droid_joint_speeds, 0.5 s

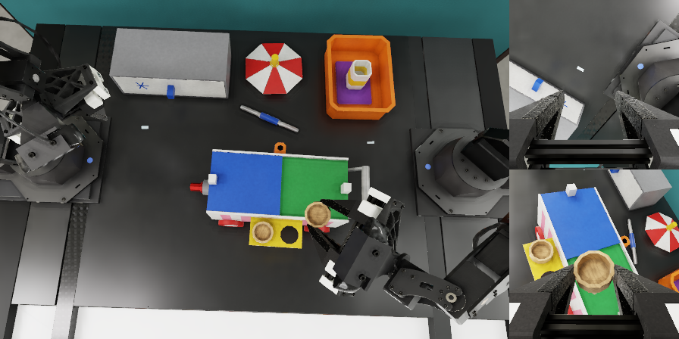R joints 46 2 12 -56 80 75, -146 -92 245, 54 62 -57, 84 -43 33, 38. L joints -1 -43 36 0 87 60, -1 295 233, 0 -18 -98, -49 86 -15, 52. Camera -219 13 791, 26 0 -97, 3 -100 1

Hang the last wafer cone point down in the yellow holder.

[0.01, 0.32, -0.15, -0.08, 0.09, 0.79, 1.00, 0.00, 0.00, 0.00, 0.00, 0.00, 0.00, 0.10]
